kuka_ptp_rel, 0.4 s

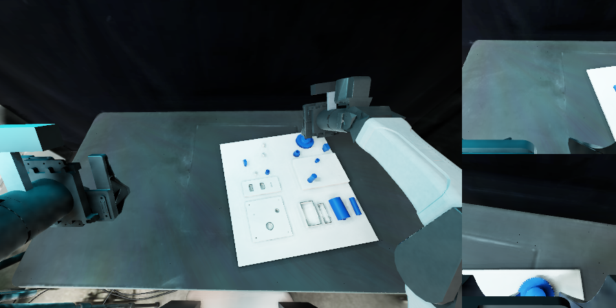R joints 0 141 123 -30 -6 -7, 608 -241 60, 67 10 -73, 16 -99 2, 50. L joints 1 72 72 -41 -1 0, 338 258 232, 75 2 -67, 2 -100 -1, 74. Camera 232 14 552, 51 3 -86, 1 -100 -2

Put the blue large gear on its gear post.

R: PTP_REL {A1 0.01, A2 -0.12, A3 -0.48, A4 0.34, A5 0.29, A6 -0.24}
R: GRIP(50.1)
